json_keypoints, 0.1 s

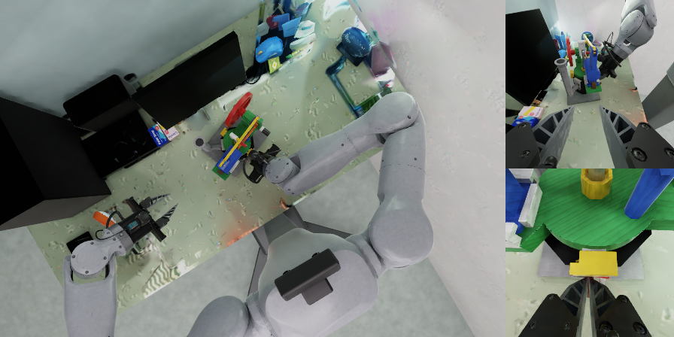R 321 -42 56, 46 19 -87, 38 -92 0, 0. L 315 231 249, 17 -80 -58, -98 -21 0, 34. Camera 247 5 1154, 4 -2 -100, -50 -87 0
{"right": {"points": [265.0, -64.6, 159.9, 316.7, -32.6, 55.9, 324.3, -51.1, 55.9]}, "left": {"points": [294.6, 327.1, 318.4, 288.2, 225.5, 249.3, 341.2, 236.7, 249.2]}}

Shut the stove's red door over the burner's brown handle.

{"right": {"points": [271.5, -63.9, 160.6, 323.7, -31.9, 56.9, 331.3, -50.4, 56.9]}, "left": {"points": [294.8, 327.2, 318.5, 288.0, 225.4, 249.5, 341.8, 236.8, 249.3]}}
